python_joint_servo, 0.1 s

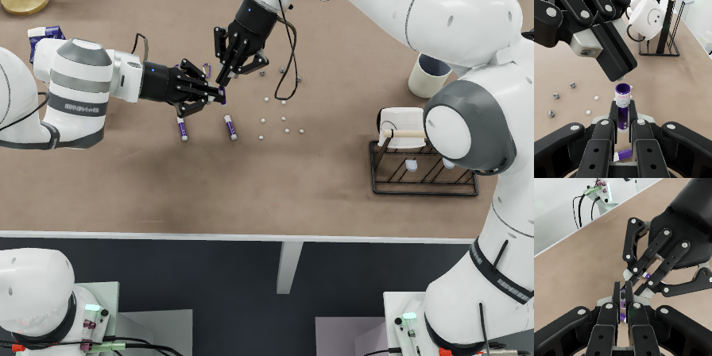R joints 14 26 20 -89 38 97 -116, 429 62 182, -58 48 -66, 65 76 -2, 7. L joints 3 -6 -25 -145 -91 120 135, 422 76 133, 6 -91 -41, -100 -6 0, 12. Camera -146 -27 998, 40 0 -91, 2 -100 1
right.servo_j([0.238, 0.454, 0.348, -1.561, 0.656, 1.687, -2.018])
right.gripper.move(0.007)
left.servo_j([0.061, -0.102, -0.442, -2.530, -1.595, 2.091, 2.350])
left.gripper.move(0.012)

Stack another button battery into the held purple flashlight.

right.servo_j([0.243, 0.430, 0.342, -1.599, 0.682, 1.714, -2.034])
right.gripper.move(0.000)
left.gripper.move(0.000)
